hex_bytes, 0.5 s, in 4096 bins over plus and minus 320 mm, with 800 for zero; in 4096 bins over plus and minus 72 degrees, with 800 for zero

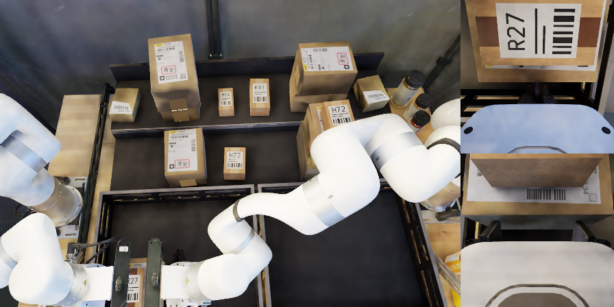R -174 913 69, -57 82 -3, -4 0 100, 82. L -308 897 64, 11 99 1, 4 0 -100, 0. Camera 988, -1 90 43, 100 2 0

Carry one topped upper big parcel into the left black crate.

7F07FB81580080080014C8008098187F3811804FFF
